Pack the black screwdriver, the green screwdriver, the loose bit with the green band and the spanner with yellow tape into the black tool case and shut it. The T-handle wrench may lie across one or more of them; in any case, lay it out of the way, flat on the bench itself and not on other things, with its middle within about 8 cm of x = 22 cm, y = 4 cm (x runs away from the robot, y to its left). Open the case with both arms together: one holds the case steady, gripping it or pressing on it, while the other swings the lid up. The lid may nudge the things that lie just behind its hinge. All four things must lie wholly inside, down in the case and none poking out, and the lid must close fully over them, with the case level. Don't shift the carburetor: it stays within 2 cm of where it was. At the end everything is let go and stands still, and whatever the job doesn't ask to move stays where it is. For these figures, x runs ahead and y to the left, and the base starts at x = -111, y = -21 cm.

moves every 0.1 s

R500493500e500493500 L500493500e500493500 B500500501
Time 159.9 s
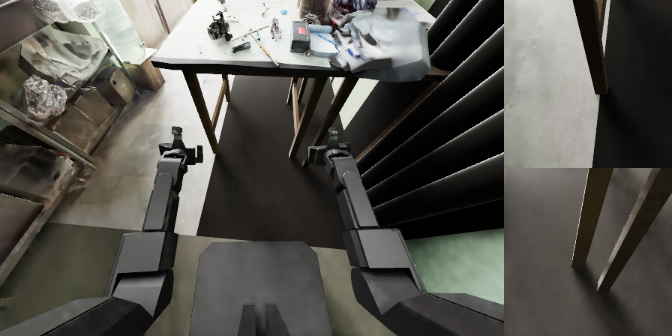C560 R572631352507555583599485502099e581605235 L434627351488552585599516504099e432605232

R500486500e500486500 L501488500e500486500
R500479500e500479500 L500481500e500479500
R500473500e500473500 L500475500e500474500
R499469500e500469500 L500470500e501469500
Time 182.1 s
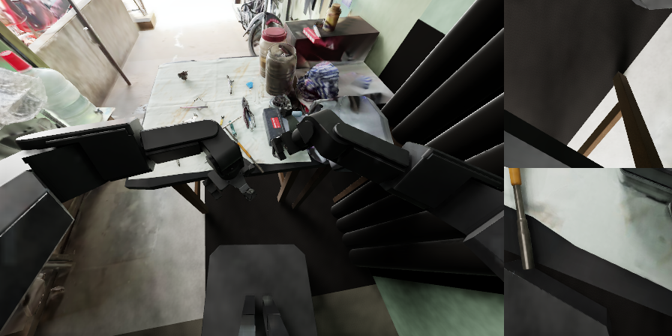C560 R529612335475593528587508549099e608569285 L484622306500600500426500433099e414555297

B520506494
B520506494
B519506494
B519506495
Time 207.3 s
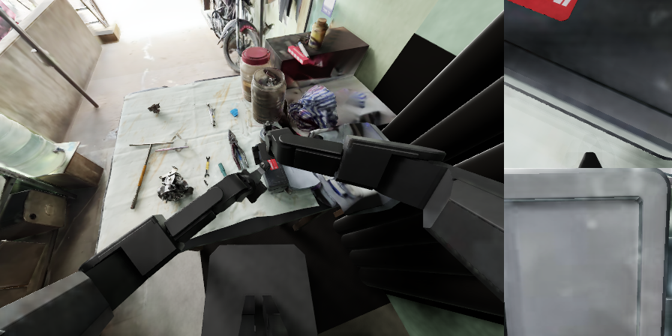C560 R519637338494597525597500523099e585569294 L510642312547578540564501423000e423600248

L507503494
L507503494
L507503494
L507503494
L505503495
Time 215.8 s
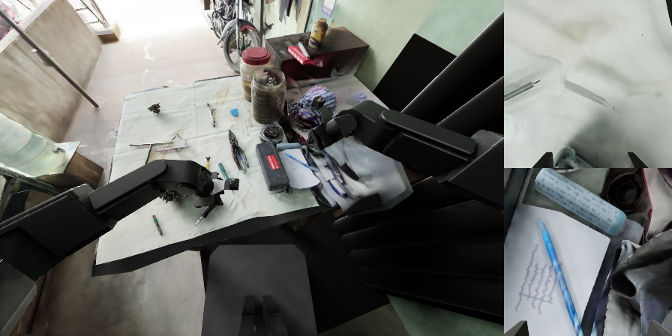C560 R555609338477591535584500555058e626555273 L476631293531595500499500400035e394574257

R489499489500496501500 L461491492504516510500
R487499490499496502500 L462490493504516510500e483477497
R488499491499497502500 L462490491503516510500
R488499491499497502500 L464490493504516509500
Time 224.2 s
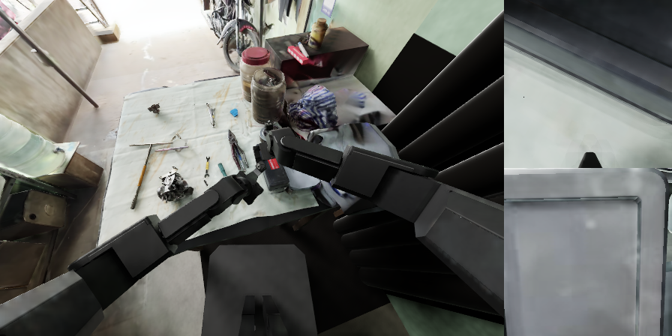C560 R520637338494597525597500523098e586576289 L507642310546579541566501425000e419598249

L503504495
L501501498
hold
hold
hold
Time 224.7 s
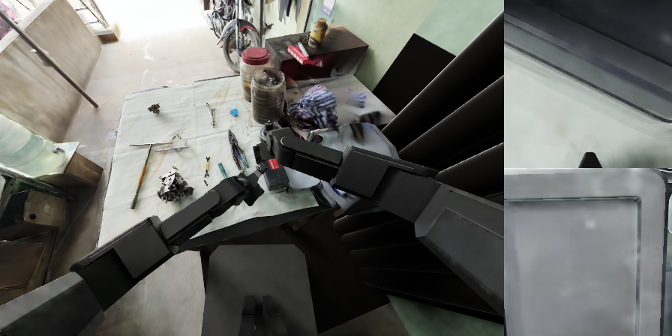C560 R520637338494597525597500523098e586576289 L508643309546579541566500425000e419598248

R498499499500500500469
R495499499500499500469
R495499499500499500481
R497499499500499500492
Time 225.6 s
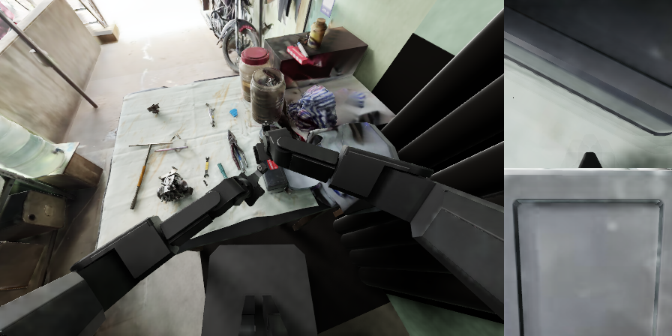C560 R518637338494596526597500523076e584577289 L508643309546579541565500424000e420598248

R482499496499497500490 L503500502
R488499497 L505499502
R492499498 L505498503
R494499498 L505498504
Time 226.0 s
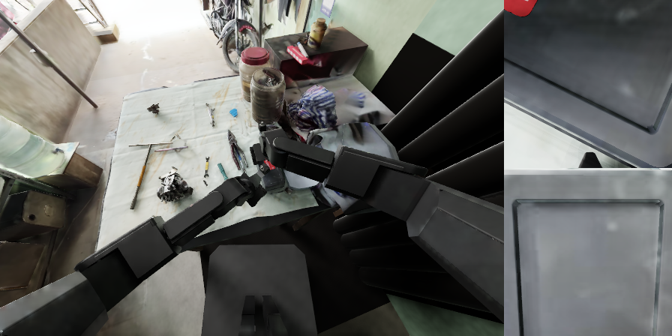C560 R515637337494597525597500525076e581577290 L510643309547579540565500424000e421599249

R494498499 L504498505
R495497499499498505490 L502498505
R497495499498498510490 L501497505
R501494498495500516490 L501497505
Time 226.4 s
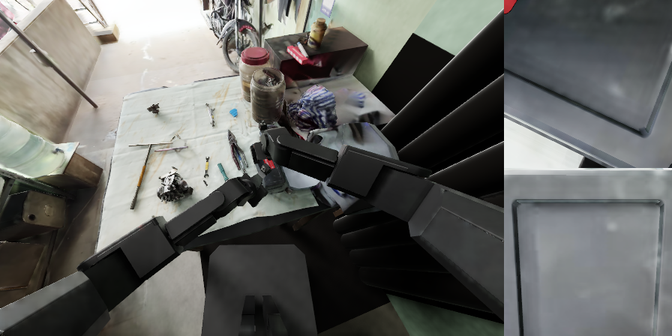C560 R514636338485596523596508527076e584577289 L511644309547579539565499424000e422599249

R504493498495501519490 L502497505
R504493498494501519490 L502497505
R506494498494501519490 L503497505
R507494499495501518490 L503497505
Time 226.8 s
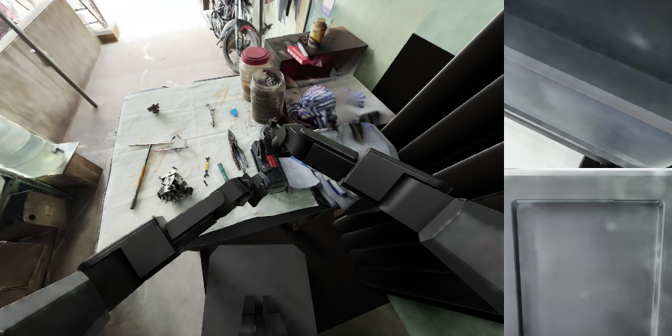C560 R515633338460590516590535526076e593579282 L511644309547579540565500424000e422599249

R508495499495501517490 L502497505
R506497499496501512490 L497494504
R505498499497501508490e505507488 L491491502
R503498499498501506490e503506491 L492481503
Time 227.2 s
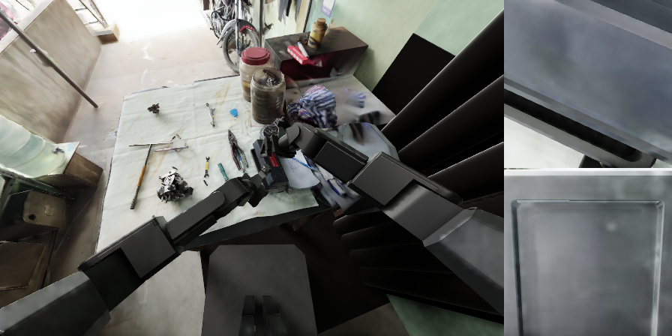C560 R517632338447584512583550524076e596582278 L511643308546580539565499424000e422599249

R504498500498502504490 L497472505
R503499501499501503490 L503475507
R503499501499501503490 L507481510503500498500
R503499500499501503490 L505493511
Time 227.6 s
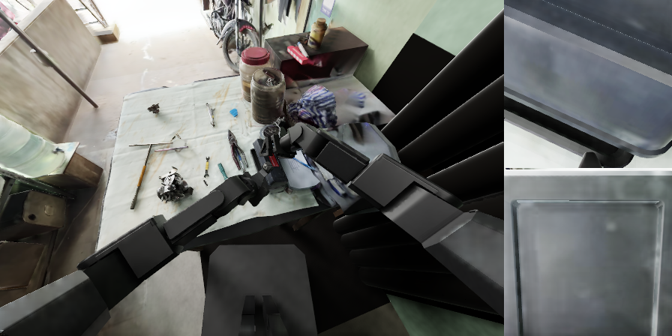C560 R516632338443582511581553523076e597582277 L512639308546580538564500423000e422599249

R503498500499501503490 L502503509
R503498500498500504490 L501506507
R502498500498500505490 L498507506
R505498500497501509490 L497507506
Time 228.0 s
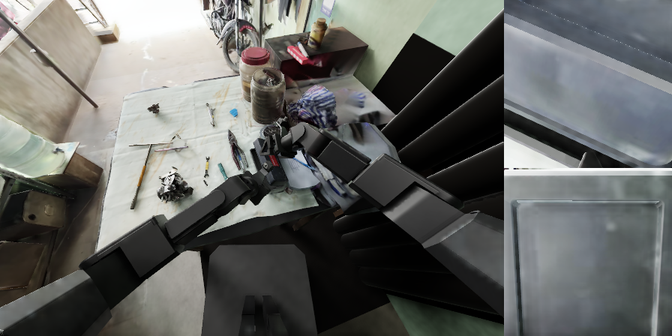C560 R517632338440579510579557523076e597583276 L513639309548578540565499424000e423599249

R508498500496501513490 L496507505
R511500500496501511514 L496507505
R514501500497501508500 L495507505
R513499500498501505500 L495507505
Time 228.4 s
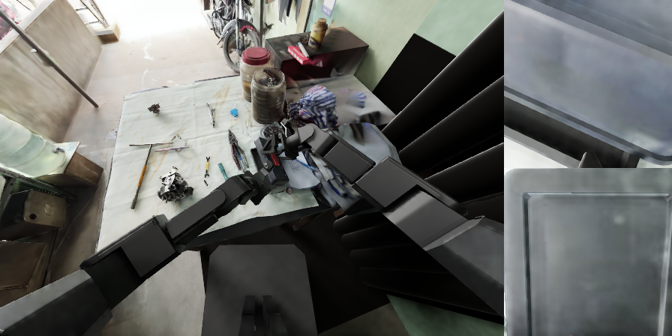C560 R518630338427568505567571521087e599584273 L513639309549577541565499424000e423599250

R519500504498502502494 L494507505
R519497505499502501493 L494507505
R519496506500502500495 L494507505
R518493506501502498500 L493507505
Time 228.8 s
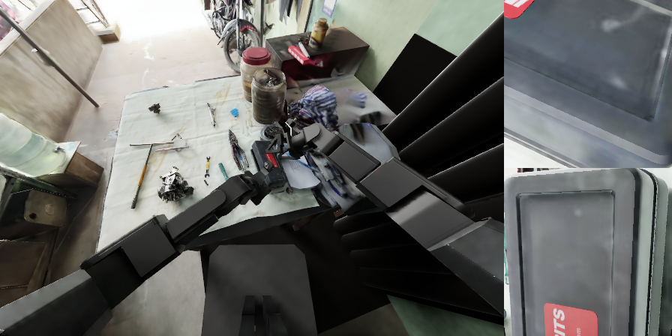C560 R522630338426567505567572520081e601583272 L514639309549577541565499424000e423599250

R518492507501502496500 L493507504
R516488507503501494491 L493507505
R514484507504500493491 L493506505
R511480508505499493487 L493507505
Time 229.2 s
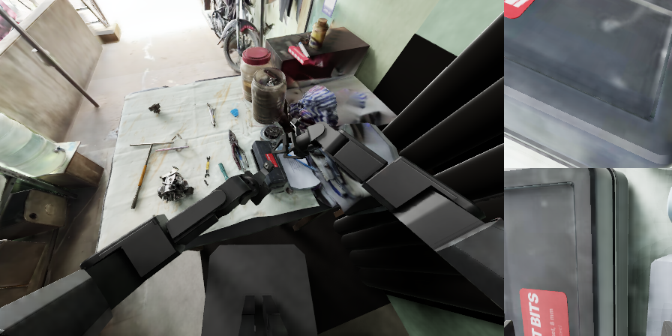C560 R527630339431573506572567518070e604582272 L514639309549577540565499424000e423599250

R510479509505499493493 L493507505
R506482507504499496500 L493507505
R505483506504499496495 L493507505
R506485506504499495495 L493507505
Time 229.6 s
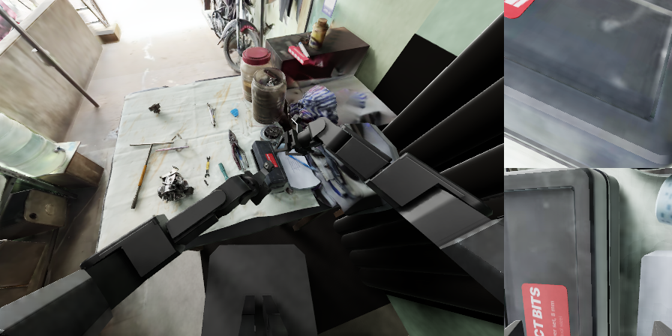C560 R529628339436577507576562520061e605580273 L514639309549577540565499424000e423599250

R504484507504499497500 L493506505
R505483508504500497500 L493507505
R505483506503500497500 L493507505
R505481506503499497500 L493507505
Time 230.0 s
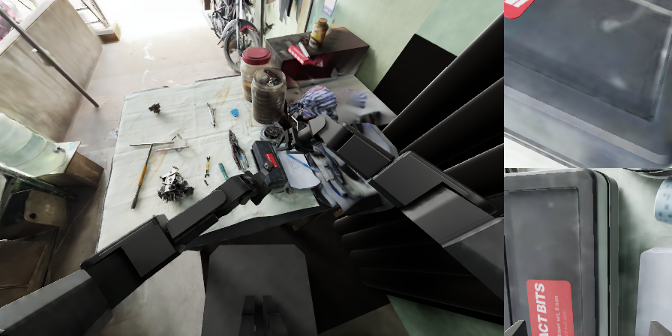C560 R530625339439579508578559520059e606579274 L514639309549577540565499424000e423599250

R505483507504499497500 L493507505
R504486507504500498500e502497501 L493507505
R503489505e501498500 L493507505
R501491504 L493507505
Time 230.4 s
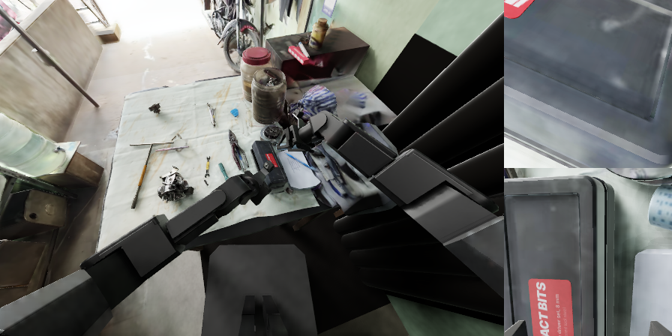C560 R530624340441580509580556522059e606578274 L514639309549577540565499424000e423599250

R500491504 L493507505
R500491504 L493507505
R500493503 L493507505
R501495502 L493507505
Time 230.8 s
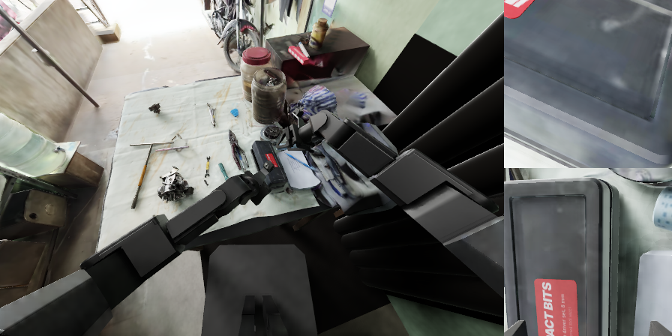C560 R530623340441580509580556523059e606578274 L514639309549577540565499424000e423599250

R501496502 L493507505
R502497502 L493507505
R502498502 L493507505
R502498502 L493507505
R502498502 L493507505
R502498502 L493507505
R501499501 L493507505
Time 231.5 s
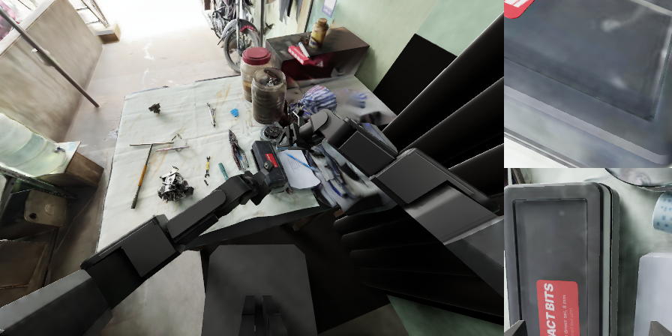C560 R530622341441580510580556523059e606578274 L514639309549577540565499424000e423599250

L493507505
L493507505
L493507505
R497500500500500496532 L493507505
R494501500501500491532 L493507505
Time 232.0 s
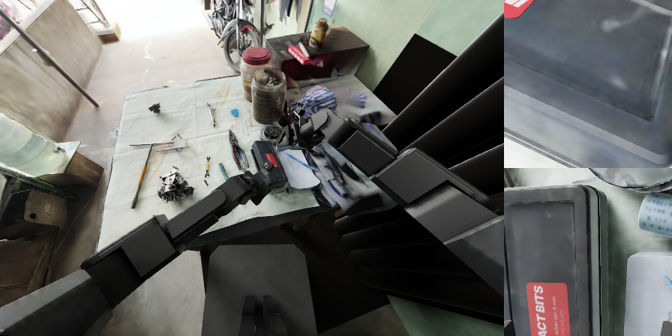C560 R532622342445583512583552521079e606577275 L514639309549577540565499424000e423599250

R483498498503498486520 L493507505
R475498495504496483500 L493507505
R466496494503495484500 L493507505
R463497493503495484500 L493507505
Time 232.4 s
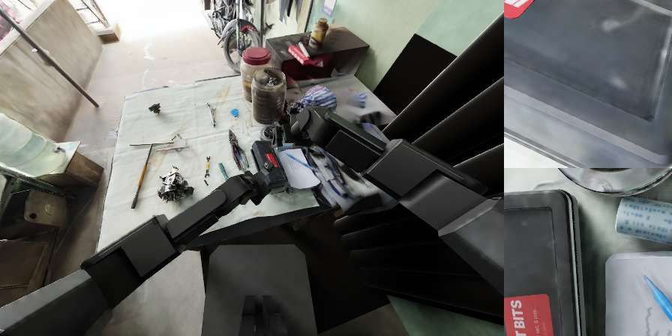C560 R531623342466593515593530521090e602574281 L514639309549577540565499424000e423599250

R467498494504496483500 L493507505
R470500494503496482500 L493507504
R469500494502496482500 L493507505
R470500496503496482500 L493507505
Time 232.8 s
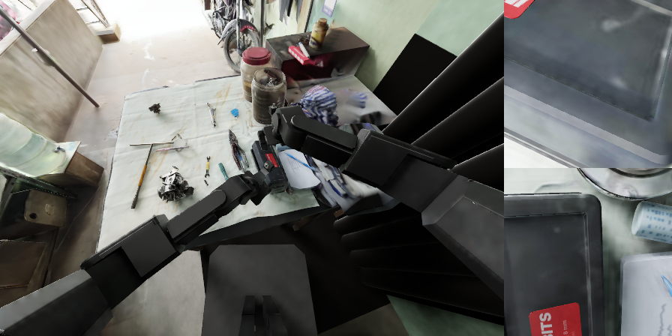C560 R522622342495598521597500524090e588569293 L514639309549577540565499424000e423599250

R474502497503497481500e455473532 L493507505
R477504497502498480500e451469532 L493507505
R480502500503497478500 L493507505
R479503500504498479500 L493507505
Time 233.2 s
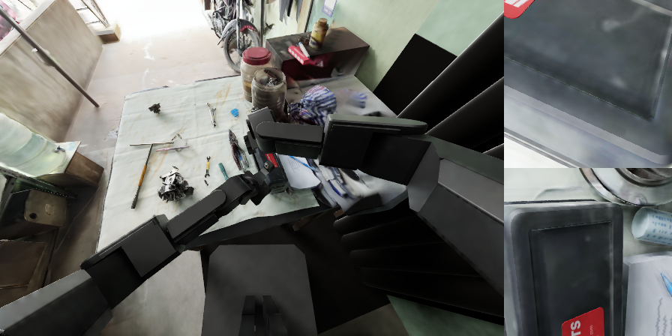C560 R515622341522595525593472524090e571559304 L514639309549577540565499424000e423599250

R484508498503499482500 L493507505
R488507501503499485500e453479511 L493507505
R496511504502500491500e470484507 L493507505
R499509509503498495500 L493507505
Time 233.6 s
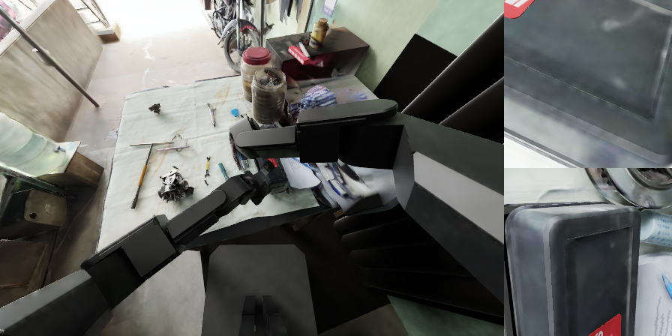C560 R512625342536589528587457524090e557554307 L514639309549577540565499424000e423599250

R501513504 L493507505
R500511499 L493507505
R499513494e491497501 L493507505
R498515492497500500500e490496501 L493507505
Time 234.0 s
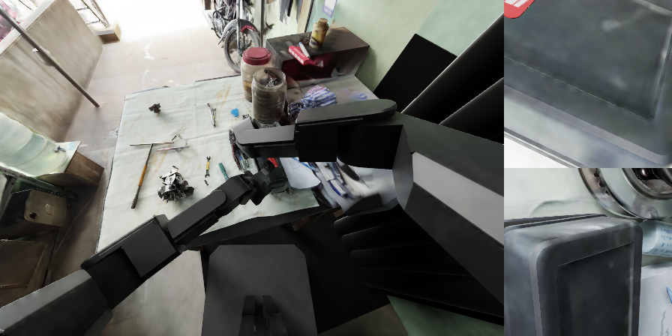C560 R514630343536589527587458523090e556554307 L514639309549577540565499424000e423599250

R499509499500498497500 L493507505
R496504504 L493507505
R496504503 L493507505
R496506499 L493507505
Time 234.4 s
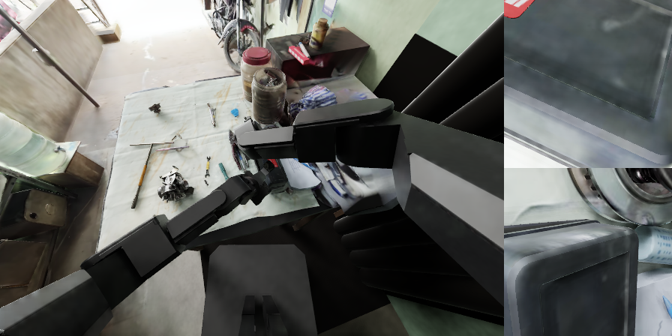C560 R515631345538588528587455523090e555554307 L514639309549577540565499424000e423599250

R495506496e492498500 L493507505
R494505496e492497501 L493507505
R494501498 L493507505
R493498500 L493507504
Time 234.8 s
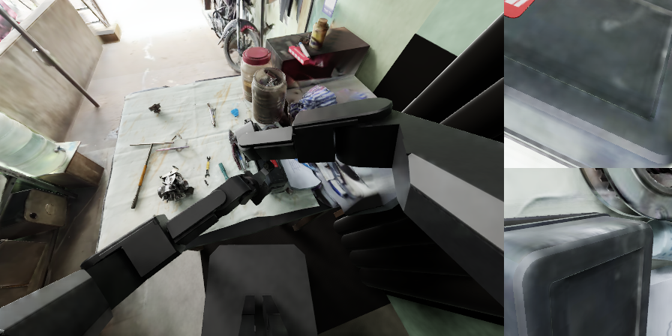C560 R515633343537589526587457524090e555554307 L514639309549577540565499424000e423599250

R494499499 L493507505
R494499499 L493507505
R495499499 L493507505
R497499500 L493507505
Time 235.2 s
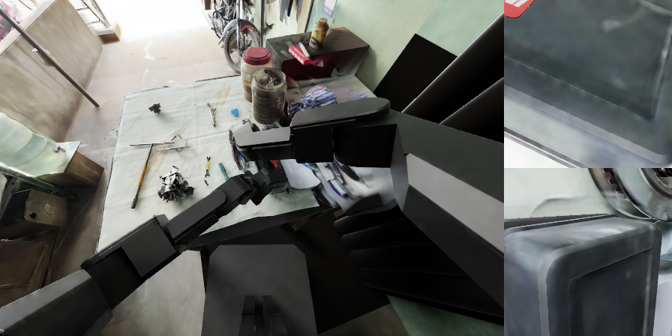C560 R514633343537589527587456525090e553553307 L514639309549577540565499424000e423599250

L493507504
L493507505
L493507505
L493507505
R501498500 L493507505
R503497501 L493507505
R504496501500500501493 L493507504
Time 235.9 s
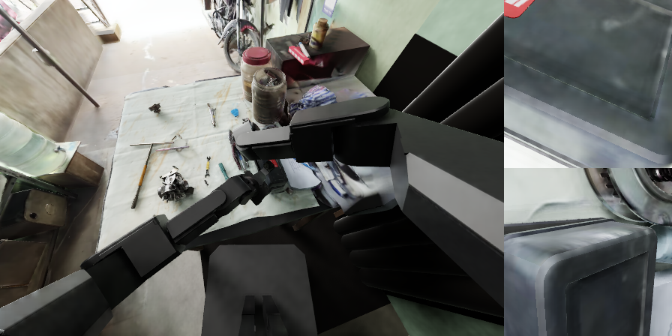C560 R514632344537589527586456524090e553553307 L514639309549577540565499424000e423599250

R506496500500500500493 L493507505
R504494499499500501489e505489504 L493507505
R504491499499500502494e507487505 L493507505
R508488502499499505488 L493507505
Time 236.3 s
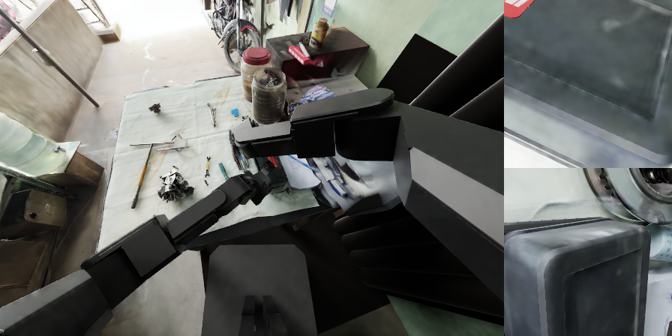C560 R513629344535590528587458525076e555550308 L514639309549577540565499424000e423599250

R512491501498499509492 L493507505
R518494502496502512486 L493507505
R520496502495502514490 L492507505
R521498502495502515488 L492507504
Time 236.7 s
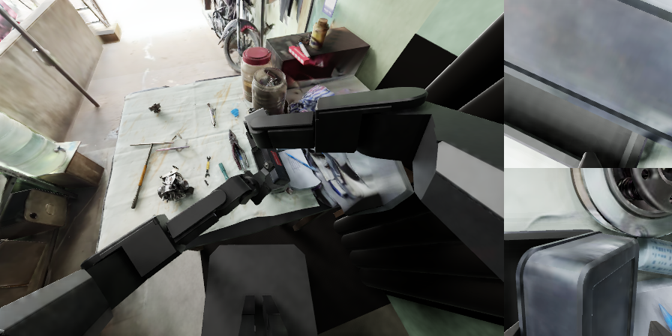C560 R516625347520595526593473527058e567549308 L514639309549577541565499424000e423599250

R522501499494502516494 L492507504499499503500
R520506495493502516495 L492506505
R518508493493502513500 L492506504
R517508494495502509500 L492507504
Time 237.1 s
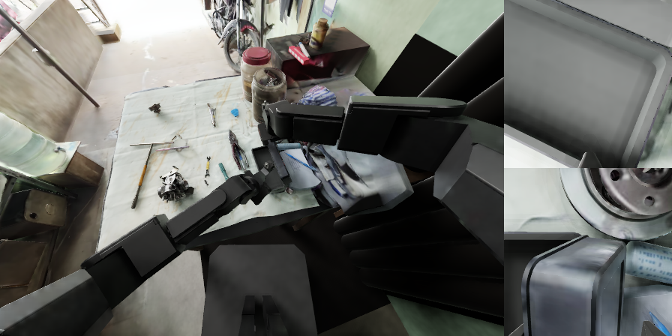C560 R521624349503598520596492528052e581551305 L514639309549577540564499424000e423599250

R515507495496501507500 L493507504
R513508494496501506500 L492507504
R515508494497502505500 L492507504
R514508494497502504500 L492507504
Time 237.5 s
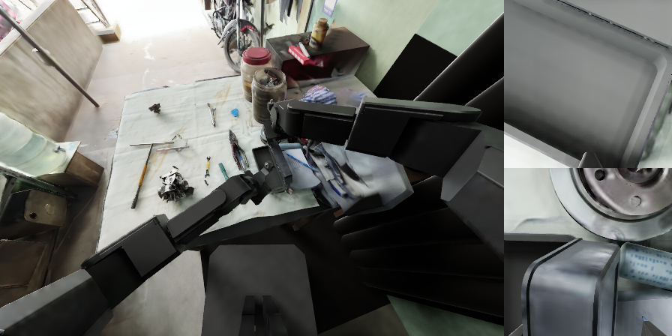C560 R524624350495598518596500528052e586552303 L514639309549577540564499424000e423599250

R513508493496501505505 L492507504
R511507494496501506505 L492506504
R511507494497502503500 L492506505
R510508494498502501500 L493506504
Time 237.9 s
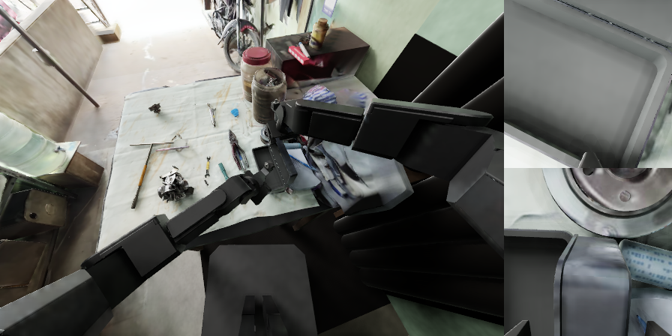C560 R526625350489598516596506528056e590552301 L514639309549577540564499424000e423599250

R506507493 L492507504
R506507493 L493507504
R506507493 L492507504
R506507493 L493507504
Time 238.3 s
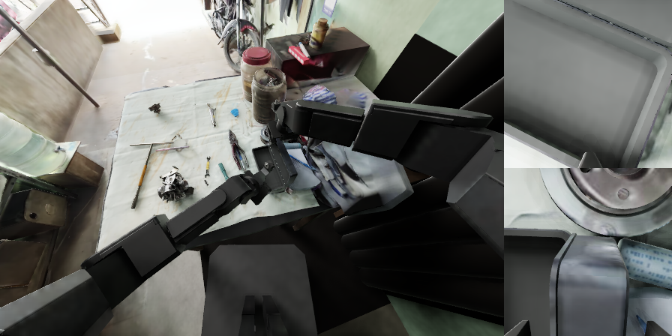C560 R527626349489598516596506528056e590553301 L514639309549577540564499424000e423599250

R505506495 L492506504
R502502497 L492506504
L493507504
L493506504
L492507504
L493507504
L492506504
L493507504
L492507504
R501484498 L485494503
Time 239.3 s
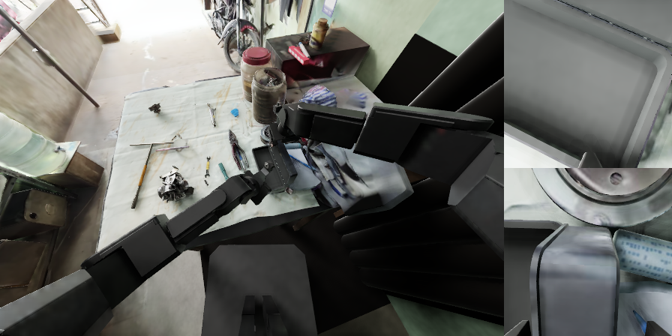C560 R528627348489598514596507527056e592553300 L514639309548578540564499424000e423599250

R503469496 L478481501
R509459495504496500500 L471470505499495502538
R515451498509493501500 L465464510499492503538
R524464492512489501500 L465473515497488504529
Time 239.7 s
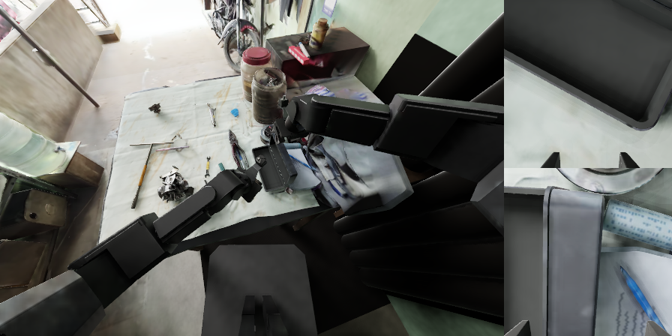C560 R532615343487598518594507533056e601548298 L504633309540583537570498429032e419597249

R529479487513485501500 L468482517496486505509
R520490488508490500500 L478488515498491504500
R520493486507491500500e528497479 L478488517498491504500
R521493484510486502500e533497472 L471487520496487506500
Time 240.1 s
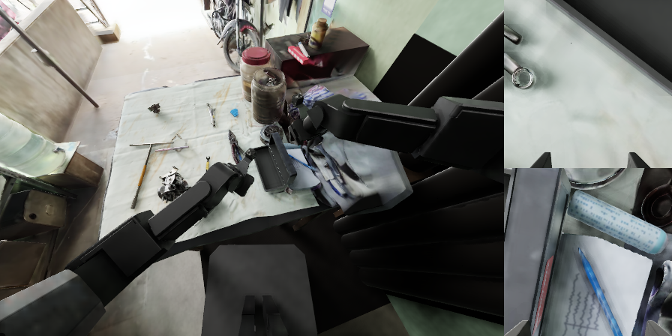C560 R541610339481594529587503549056e614544290 L495632311528590534580498440037e418597250

R516497483505490503500 L478487519499490503500
R523497491505496500500 L478488519498489503500
R513494494507493501500 L470491519493485504500
R505497492504494501500 L466488526493484504500
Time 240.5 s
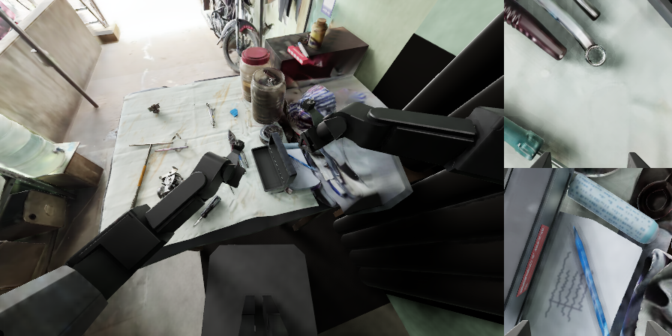C560 R548609335475591534582501558056e623543282 L485631316516594530589498455037e417596252

R506500496 L464490528493483505500e492485524
L464492525492483505500e490481526
R497500500 L461491526492485506500
R497500500 L469495517495490504500
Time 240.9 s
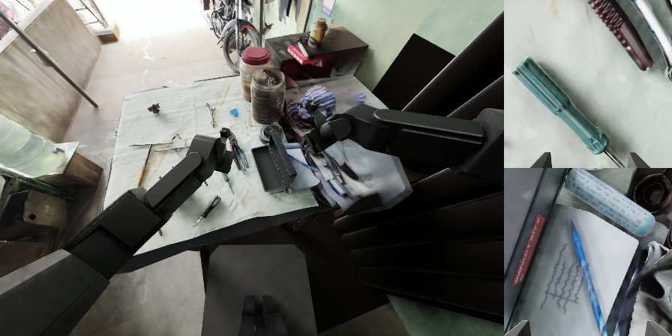C560 R550609335475591534582501558056e625542281 L475629323507598520597498474037e416591260

R497500500 L471496515495488503500
R498500500 L470494515492486502500e480468529
L471492519496491504500e479466529
L470491518498493506500
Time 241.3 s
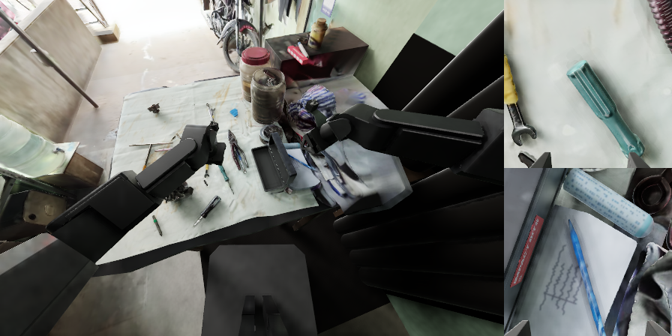C560 R550609335475591534582500558056e625542281 L468628327504599511599497489037e412583268

L478496509495492503500
L479497510496492502500
L477493514498492503500
L481494510498494502500e488478513
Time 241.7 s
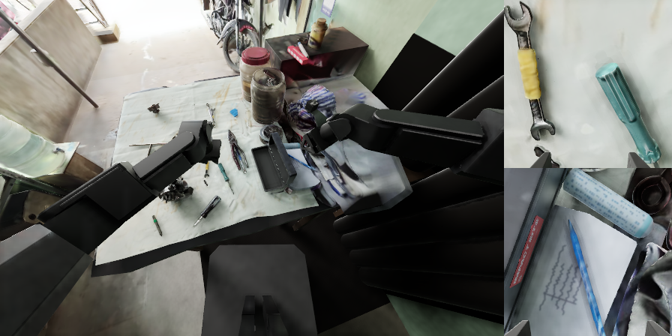C560 R550609335476591534582500558056e625542281 L464628328503600505600497497037e410579271

L482494509499496502500
L480493510500496503500
L482494509499494502500
L483493509499494502500e490477513
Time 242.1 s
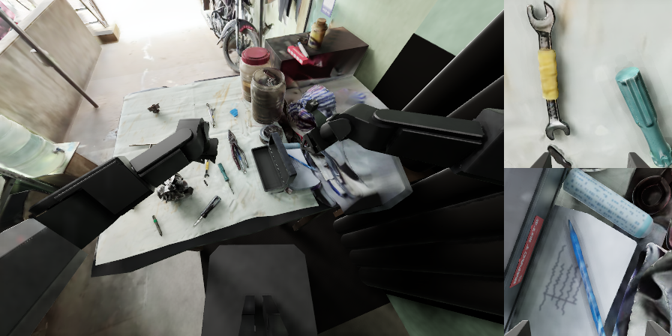C560 R550609335476591535582500558056e625542281 L462629329503600500600497503037e409575274

L485492510499495501500e489473515
L481490511501498504500
L486494507501498502500
L490495504
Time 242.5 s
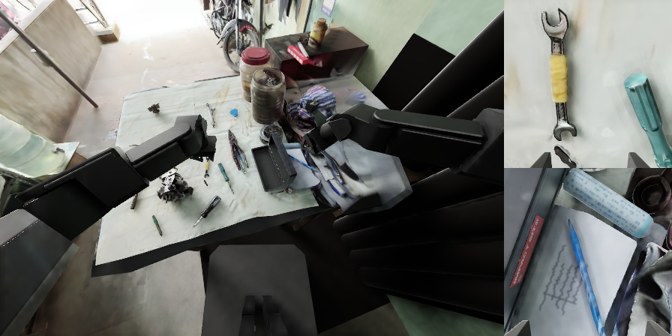C560 R550609335476591534582500558056e625542281 L460628330502600499600499504037e407570278

L491495504
L491495504
L491495504
L492495504
L495496503
